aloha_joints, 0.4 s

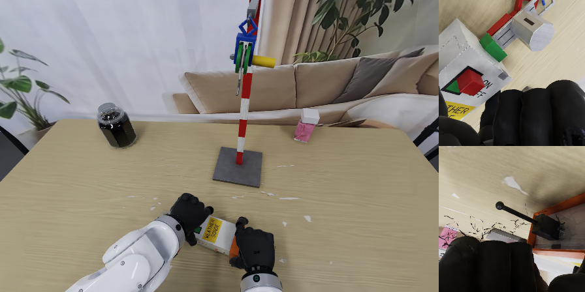R joints -111 -74 51 -105 -104 38 15, 336 -87 31, 35 29 -89, -91 33 -25, 79, tips -22 -88 213, -4 -197 208, -4 -128 129, 4 -129 100, 23 -132 101. L joints 89 -61 -50 -107 99 -3 -30, 390 71 46, 1 -1 -100, 94 -33 1, 68, tips -41 112 201, -23 200 197, -21 139 96, -6 135 87, 10 128 81. Camera 161 -12 621, 68 1 -74, 0 -100 -1
[1.557, -1.069, -0.868, -1.865, 1.726, -0.045, -0.517, 0.72, -0.041, 0.112, 0.201, -0.023, 0.200, 0.197, -0.021, 0.139, 0.096, -0.006, 0.135, 0.087, 0.010, 0.128, 0.081, -1.935, -1.286, 0.895, -1.833, -1.819, 0.663, 0.262, 0.82, -0.022, -0.088, 0.213, -0.004, -0.197, 0.208, -0.004, -0.128, 0.129, 0.004, -0.129, 0.100, 0.023, -0.132, 0.101]

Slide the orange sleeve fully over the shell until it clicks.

[1.557, -1.069, -0.867, -1.865, 1.726, -0.045, -0.515, 0.27, -0.041, 0.112, 0.201, -0.023, 0.200, 0.197, -0.021, 0.139, 0.096, -0.006, 0.135, 0.087, 0.010, 0.128, 0.081, -1.917, -1.308, 0.884, -1.815, -1.830, 0.662, 0.269, 0.37, -0.023, -0.089, 0.213, -0.004, -0.197, 0.208, -0.004, -0.128, 0.129, 0.004, -0.129, 0.100, 0.023, -0.132, 0.101]
